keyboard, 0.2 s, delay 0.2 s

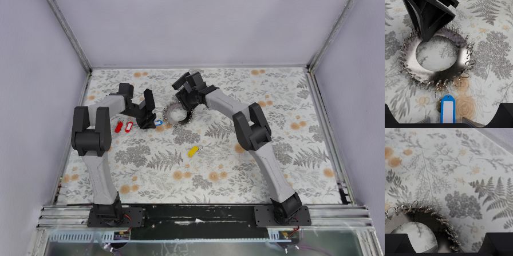R -44 957 673, -53 73 44, 64 0 77, 29. L -199 958 584, 69 70 17, 25 -1 -97, 48. Camera 974, -2 87 50, 100 2 0

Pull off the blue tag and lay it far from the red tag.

R> x29 L> a1 f1 s2 x19
